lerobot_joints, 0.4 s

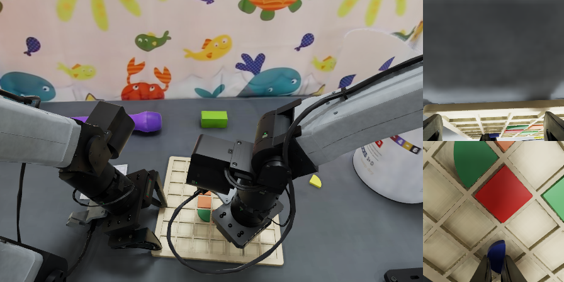R joints 72 109 67 -43 5 35, 119 19 20, 11 6 -99, 60 -80 2, 11. L joints -22 73 23 -29 31 -108, 145 159 21, -3 -53 -85, 99 -12 4, 80. Camera -151 123 521, 70 -11 -70, -9 -99 6
{"right_j1.pos": 72.3, "right_j2.pos": 109.1, "right_j3.pos": 66.7, "right_j4.pos": -42.5, "right_j5.pos": 4.8, "right_j6.pos": 35.2, "right_grip.pos": 11, "left_j1.pos": -22.1, "left_j2.pos": 73.0, "left_j3.pos": 23.3, "left_j4.pos": -28.9, "left_j5.pos": 30.7, "left_j6.pos": -107.8, "left_grip.pos": 81}

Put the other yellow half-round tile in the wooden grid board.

{"right_j1.pos": 72.3, "right_j2.pos": 108.6, "right_j3.pos": 67.0, "right_j4.pos": -42.8, "right_j5.pos": 4.7, "right_j6.pos": 35.2, "right_grip.pos": 22, "left_j1.pos": -22.8, "left_j2.pos": 73.8, "left_j3.pos": 20.9, "left_j4.pos": -29.4, "left_j5.pos": 25.3, "left_j6.pos": -106.2, "left_grip.pos": 82}
